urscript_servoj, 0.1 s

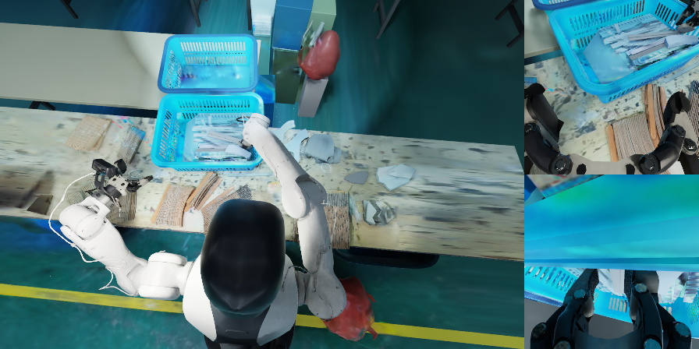R joints 34 -104 -54 -41 -144 33 -47, 589 70 146, 30 24 -92, -94 25 -24, 29. L joints 92 -55 -153 -120 0 -28 -80, 358 449 283, 89 -37 -27, -38 -93 4, 120. Camera 77 -45 1072, 35 2 -94, 8 -100 1
servoj([0.5886, -1.8234, -0.9486, -0.7110, -2.5070, 0.5800, -0.8243]) # right
rq_move(193) # right
servoj([1.5982, -0.9583, -2.6672, -2.1016, 0.0072, -0.4962, -1.3969]) # left
rq_move(0) # left

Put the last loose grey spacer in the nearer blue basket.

servoj([0.5883, -1.8208, -0.9451, -0.7060, -2.5028, 0.5847, -0.8298]) # right
rq_move(188) # right
